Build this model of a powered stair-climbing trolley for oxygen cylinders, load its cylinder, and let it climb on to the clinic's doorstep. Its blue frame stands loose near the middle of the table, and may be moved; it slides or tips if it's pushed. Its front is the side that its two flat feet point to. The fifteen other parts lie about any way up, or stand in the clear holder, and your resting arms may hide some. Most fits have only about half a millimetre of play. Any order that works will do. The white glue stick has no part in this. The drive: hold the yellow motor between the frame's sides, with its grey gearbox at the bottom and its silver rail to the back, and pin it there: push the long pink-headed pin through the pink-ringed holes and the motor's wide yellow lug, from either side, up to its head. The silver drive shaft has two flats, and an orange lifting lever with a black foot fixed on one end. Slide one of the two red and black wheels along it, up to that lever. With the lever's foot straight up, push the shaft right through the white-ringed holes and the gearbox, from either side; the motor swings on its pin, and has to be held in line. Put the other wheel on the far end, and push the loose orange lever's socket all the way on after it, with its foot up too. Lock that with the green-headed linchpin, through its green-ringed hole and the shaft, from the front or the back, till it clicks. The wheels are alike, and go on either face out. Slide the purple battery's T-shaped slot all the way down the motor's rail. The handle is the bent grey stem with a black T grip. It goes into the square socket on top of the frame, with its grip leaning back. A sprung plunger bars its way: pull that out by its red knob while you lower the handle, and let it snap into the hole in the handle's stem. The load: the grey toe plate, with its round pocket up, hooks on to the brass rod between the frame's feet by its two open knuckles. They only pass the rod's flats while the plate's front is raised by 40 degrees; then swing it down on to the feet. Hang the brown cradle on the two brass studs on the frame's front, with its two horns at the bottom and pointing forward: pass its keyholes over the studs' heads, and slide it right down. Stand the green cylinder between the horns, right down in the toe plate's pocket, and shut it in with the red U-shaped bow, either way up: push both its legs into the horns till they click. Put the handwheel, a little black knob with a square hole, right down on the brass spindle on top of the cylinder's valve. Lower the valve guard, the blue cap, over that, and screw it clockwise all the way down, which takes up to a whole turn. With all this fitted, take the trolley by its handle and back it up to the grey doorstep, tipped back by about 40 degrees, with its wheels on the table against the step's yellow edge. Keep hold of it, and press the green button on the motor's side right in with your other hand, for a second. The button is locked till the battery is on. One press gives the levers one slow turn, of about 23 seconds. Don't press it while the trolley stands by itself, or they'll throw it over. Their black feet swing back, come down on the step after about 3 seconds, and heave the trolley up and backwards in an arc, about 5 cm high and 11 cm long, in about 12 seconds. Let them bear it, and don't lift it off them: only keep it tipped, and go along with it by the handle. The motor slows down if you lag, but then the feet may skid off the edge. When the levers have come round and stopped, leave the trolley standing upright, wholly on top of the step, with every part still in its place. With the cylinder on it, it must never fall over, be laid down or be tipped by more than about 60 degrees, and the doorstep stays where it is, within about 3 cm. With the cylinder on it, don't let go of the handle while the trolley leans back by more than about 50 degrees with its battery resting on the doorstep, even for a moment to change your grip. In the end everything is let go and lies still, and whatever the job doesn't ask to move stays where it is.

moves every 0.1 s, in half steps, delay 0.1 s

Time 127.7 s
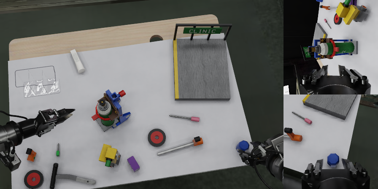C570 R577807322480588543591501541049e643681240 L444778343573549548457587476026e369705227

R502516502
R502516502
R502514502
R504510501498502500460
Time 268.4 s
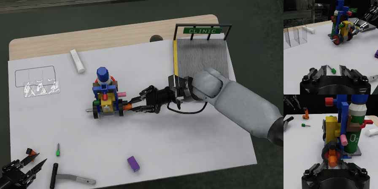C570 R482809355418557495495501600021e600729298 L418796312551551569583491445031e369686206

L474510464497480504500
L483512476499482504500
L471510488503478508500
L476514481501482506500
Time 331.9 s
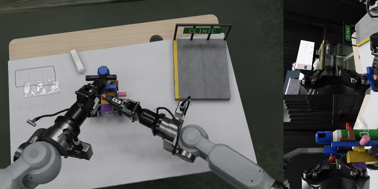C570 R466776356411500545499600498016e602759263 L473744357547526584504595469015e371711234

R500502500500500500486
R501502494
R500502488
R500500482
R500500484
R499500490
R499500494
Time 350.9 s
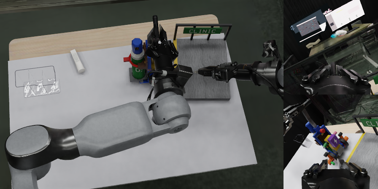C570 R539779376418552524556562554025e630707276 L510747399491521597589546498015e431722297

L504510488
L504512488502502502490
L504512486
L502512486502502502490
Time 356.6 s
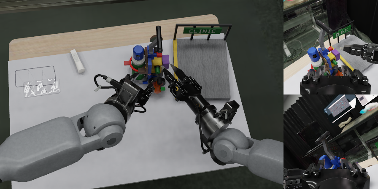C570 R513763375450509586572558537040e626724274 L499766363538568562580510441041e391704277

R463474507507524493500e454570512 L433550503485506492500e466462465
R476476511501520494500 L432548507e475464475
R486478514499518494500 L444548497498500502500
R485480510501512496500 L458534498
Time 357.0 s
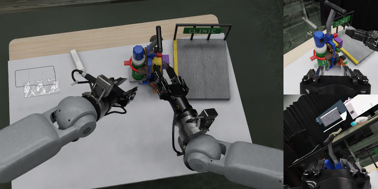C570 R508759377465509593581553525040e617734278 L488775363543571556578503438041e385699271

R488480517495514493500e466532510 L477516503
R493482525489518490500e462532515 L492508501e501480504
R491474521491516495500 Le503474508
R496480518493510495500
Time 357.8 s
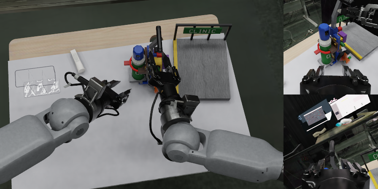C570 R508755385482523596588546505040e607738286 L485778363542571556579502438041e384696270

R498492514493506495500
R500488512496506497500
R497492506
hold
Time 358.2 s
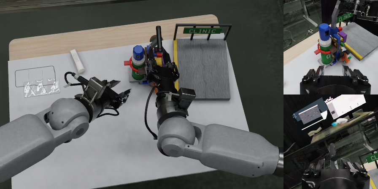C570 R508754386486526595590544501040e605738289 L485778363542571556578503438041e384694271

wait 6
R500504512
R499506522
R499506524500498500500
R498504516
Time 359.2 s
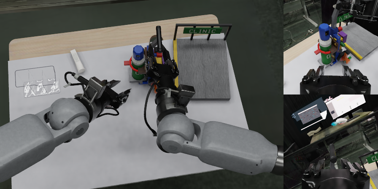C570 R507755390485527595589545502040e604738289 L485778363542571556579503438041e384694271

R500502512
R500502514
R498502516
R498504514
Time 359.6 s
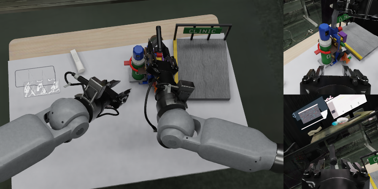C570 R507755392485527595590544502040e603738290 L485778363542571556579503438041e384694271

R496504514
R499502510
R499500504502500500494
R500500500502500500494
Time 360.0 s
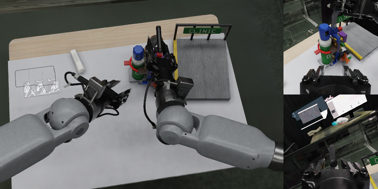C570 R507756394485526595590545502039e602738290 L485778363542571556579503438041e384694271

R498500498500500500488
R498502498500500500488
R498502498500500500488
R498502498500500500488
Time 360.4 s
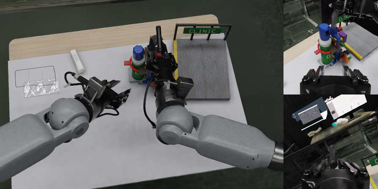C570 R507755394485526595589545502024e602738290 L485778363542571556579503438041e384694271

R498502498500498500488
R498502498500498500489
R500502498500500500491
R502502498500500500492
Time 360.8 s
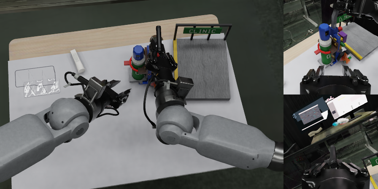C570 R506755394485526595589545502015e602738290 L485778363542571556579503438041e384694271

R502504498500500500495
R500504498500500500495
R500504498500500500504
hold
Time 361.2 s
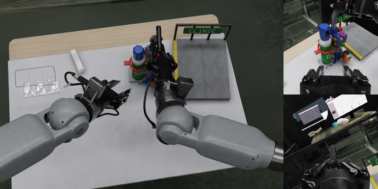C570 R506755394485525596589545502015e603738290 L485778363542571556579503438041e385694272

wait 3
R504502499500500502500 L522506503
R508500499499500504500 L544510506
R520502501499500508500 L561516508509500495460
R530502502498500512500 L563520512521498491460
R540502501498502516500 L566530507526498489471
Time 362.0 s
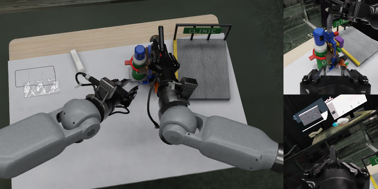C570 R510755395483525595586550503015e606738288 L495779367544564563580505440010e390698277

R546502500498504518500 L570534501526500487491
R532502500498502512500 L547526496515500492500
R532504500500500512500 L540530499513498494500
R542504500500502518500 L555522513521498493500
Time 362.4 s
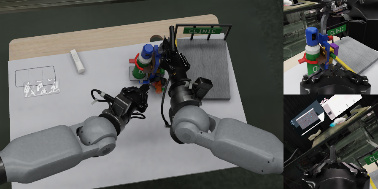C570 R517756395481523595580559501015e612737282 L506782369547550573581509442000e396709281

R544506500500504516500 L556532503515500494500e539568513
R540506499500502516500e523510461 L554532505515498494500e541572509
R544508500500500518500e524512453 L557528514519494492500
R548508500500502518500 L563534508519496492500
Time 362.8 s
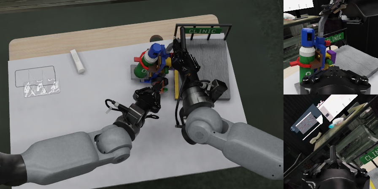C570 R526757395479521596572570500015e617737275 L519787371548536580582513444000e405721284

R548512500500504518500 L559538508519496494500
R548512500500502518500 L557542508519494494500
R548512500498502516500 L554540505517494494500e567574495
R552516501499504520500e515514451 L526528499508496497500e536548489
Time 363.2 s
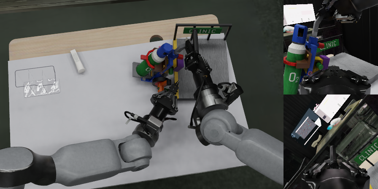C570 R535760395478519596562579499015e622738267 L532793372548522585584517449000e417732286

R550516501501502522500e511520447 L502514500
R540514501500502514500 L495500505
R534510501499502510500
R530510500500502512500
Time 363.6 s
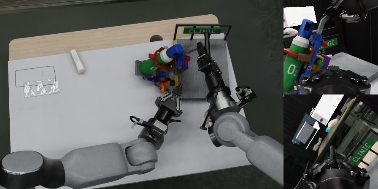C570 R542763394476517596551586498015e624740260 L532795373546521586585517450000e420736285

R530508500501502510500e500514472
R520504501501502506500e497516475
R518502502501502506500
R516504502501502506500
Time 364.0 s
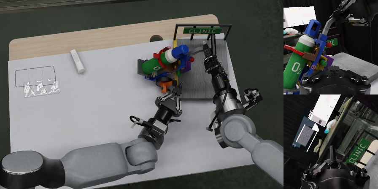C570 R547765394476515596546589498015e624741256 L532795373546521586585517450000e420737285

R516502502501502506500
R516502502499502506500 Le497510492
R512500502 Le497512490
R510500501502500502500e496512485
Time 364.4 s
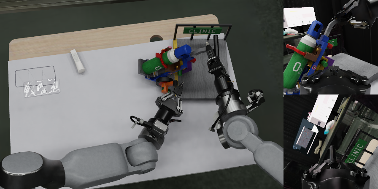C570 R549766394477515596543590497015e624742254 L532794373547521586585517450000e420737285

R512500502501500504500e494516481
R510500501
R506498503
R502496502
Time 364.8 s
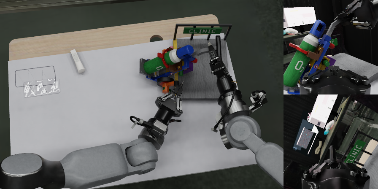C570 R551767394476514596541591497015e624743252 L532795373546521586585517450000e420738284

R502496502
R502496502
R502496502
R502496502
R500496502
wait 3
R502498500
R504500501
R504498501498500498500
R506498503
R504496501
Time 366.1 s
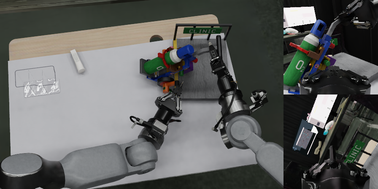C570 R551767394476515596542591496015e624743252 L532795373546521586585517450000e420738284

R502498500
hold
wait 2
L501500510501498506500
L499502520503498510500
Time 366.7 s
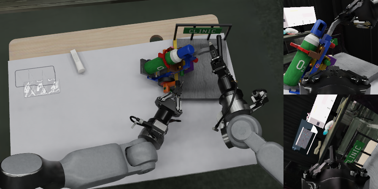C570 R551767394476515596542591496015e624743252 L532796373545522586585519450000e420738284

L503496527503500506500
L500496528
L499498526
L499496524e506508497
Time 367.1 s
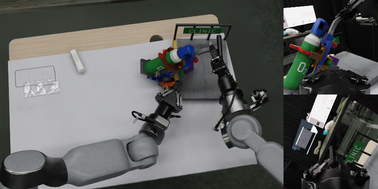C570 R551767394476515596542591496015e624743252 L532796378545523586584522450000e422738286

L501496520e505510495
L500498518
L500498516
L500498516
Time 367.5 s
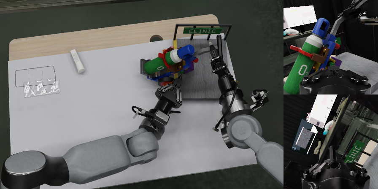C570 R551767394476515596542591496015e624743252 L532795380545523586584522450000e422738285

L498496514
L494494513
L494494511
L494494511
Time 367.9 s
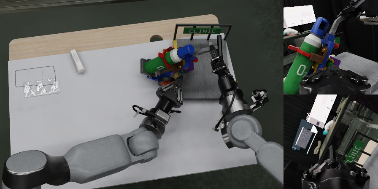C570 R551767394476515596542591496015e624743252 L533796381546523586584522450000e423739285

L494494511
L494494511
L494494511
L492494511
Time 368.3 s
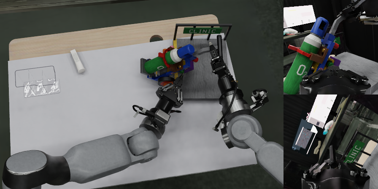C570 R551767394476515596542591496015e624743252 L533796381546523586584522450000e423739285

L493494509
L495494509
L495494509
L495494509
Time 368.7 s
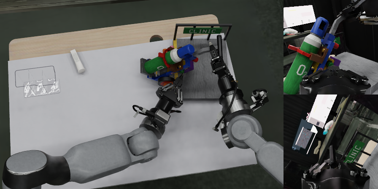C570 R551767394476515596542591496015e624743252 L533796381546523586584522450000e423739285

L494494497
L494494487
L496496469
L500500456e485518478
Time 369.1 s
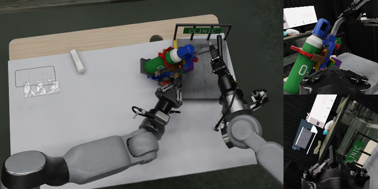C570 R551767394476515596542591496015e624743252 L531795379544522587585522451000e421739284

L495498443e473518472
L485494446
L486490456
L491492462
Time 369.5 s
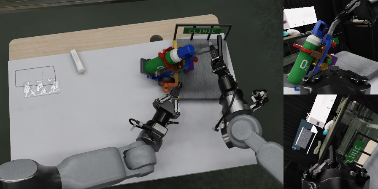C570 R551767394476515596542591496015e624742252 L529794369545522587584522451000e416740280

L492494467
L492496471
L493498477
L494498481
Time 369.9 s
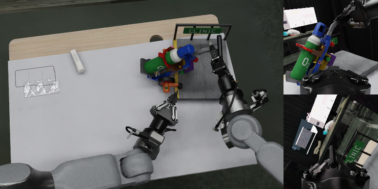C570 R551767394476515596542591496015e624742252 L527793364545522587584522451000e413740278

L496498483
L496498483
L496498483
L496498485e492508487
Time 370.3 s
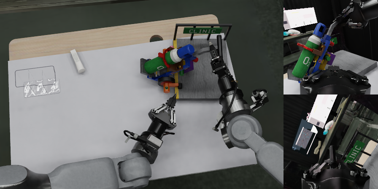C570 R551766394476515596542591496015e624742252 L526792361545522587584522451000e411740277

L499498490e495508489
L501498496
hold
hold
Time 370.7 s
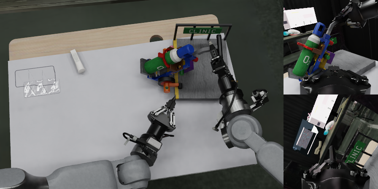C570 R551766394476514596542591497015e624742252 L525792360545522587584522451000e410741276

R500504500
R500504500
R500504500
R500506498
R500506498
R500504498
R498506498
R498506498
R498506498
R498506498
R498506498
R498506498
R498506498
R498506498
R498506498
R498506498
R498504498
R498504498
R498502498
hold
R498502498
R498502498
R498500498
hold
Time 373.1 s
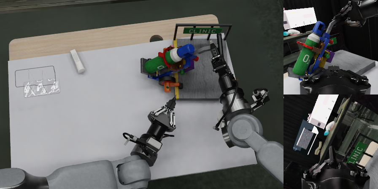C570 R552765395477514596542591497015e625742252 L526792360545522587584522451000e410741276

R498500498
R498500498
R498500498
R498498498e497506492
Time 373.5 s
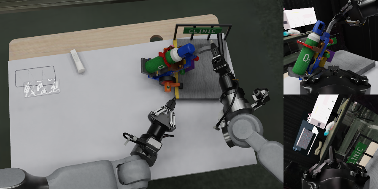C570 R552764395477514596542591497015e625742252 L526792360545522587584522451000e410741276

Re497506492
R500498498
hold
R498498498
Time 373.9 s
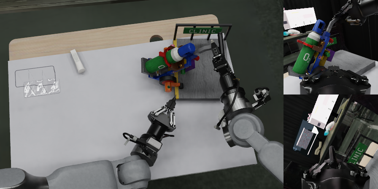C570 R552764395477515596542591497015e625742252 L526792360545522587584522451000e410741276

hold
R498498498
R500498498
R500498498
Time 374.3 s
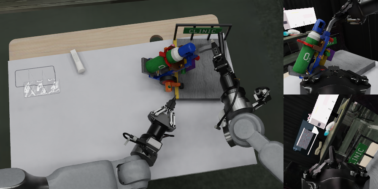C570 R552763395477515596542591496015e625742251 L526792360545522587584522451000e410741276

R500498498
R500498498
R498498498
R498496498
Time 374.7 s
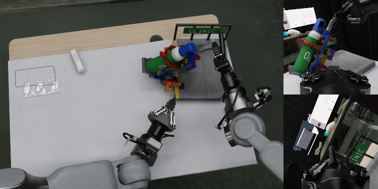C570 R553762395477515596542591496015e625742251 L526792360545522587584522451000e410741276

hold
R500496498
hold
R500496498
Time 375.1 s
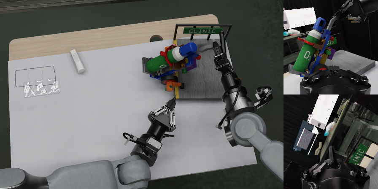C570 R553762395477515596542591496015e626741251 L526792360545522587584522451000e410741276

hold
R498498498
R498496498
R500496498
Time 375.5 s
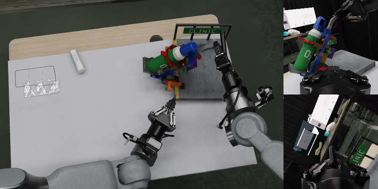C570 R554761395477515596542591496015e626741251 L526792360545522587584522451000e410741276

hold
R500498500
R500496500
hold
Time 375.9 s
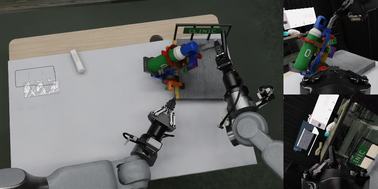C570 R554761395477515596542591496015e626740251 L526792360545522587584522451000e410741276

R500496498
hold
R500496498
R500496498
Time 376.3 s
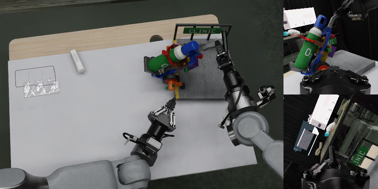C570 R555760395477515596542591496015e627740251 L526792360545522587584522451000e410741276

R500496498
hold
hold
hold
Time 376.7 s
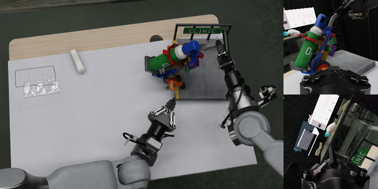C570 R555759395477515596542591496015e627739251 L526792360545522587584522451000e410741276

hold
R498504500
R498504500
R498504500
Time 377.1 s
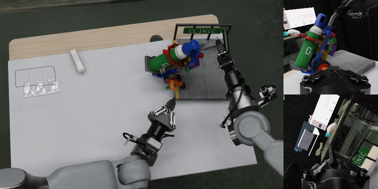C570 R555758395477514596542591497015e627739251 L526792360545522587584522451000e410741276

R500506500
R500506500
R500504498
R502504498
R502504498
R502502498
hold
R502502498
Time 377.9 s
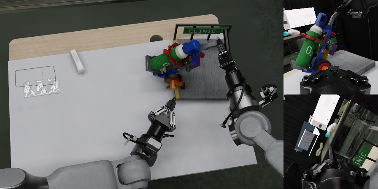C570 R555758395477514596542591497015e627739251 L526792360545522587584522451000e410741276

R502502498
R502500498
R502500498
R502500498
